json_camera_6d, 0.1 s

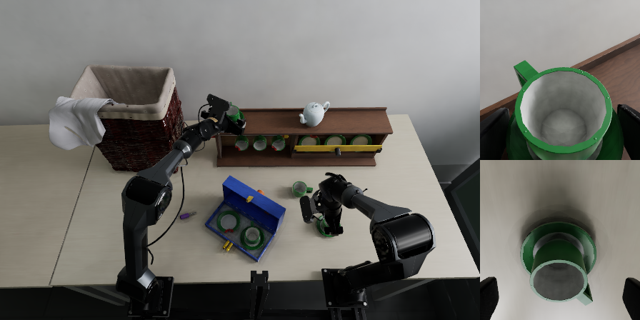R 300 194 966, 20 53 82, 1 -84 54, 97. L -28 -153 1031, 46 -35 81, 86 42 -30, 83. Camera 998, -3 -55 -83
{"right": {"position": [0.300, 0.194, 0.966], "rotation": [-0.979, 0.098, 0.178, 0.015, -0.840, 0.543], "gripper": 0.097}, "left": {"position": [-0.028, -0.153, 1.031], "rotation": [0.237, -0.835, -0.497, 0.856, 0.422, -0.300], "gripper": 0.083}}

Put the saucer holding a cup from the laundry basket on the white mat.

{"right": {"position": [0.300, 0.194, 0.966], "rotation": [-0.979, 0.098, 0.178, 0.014, -0.839, 0.544], "gripper": 0.098}, "left": {"position": [-0.027, -0.146, 1.044], "rotation": [0.230, -0.839, -0.492, 0.860, 0.412, -0.301], "gripper": 0.073}}
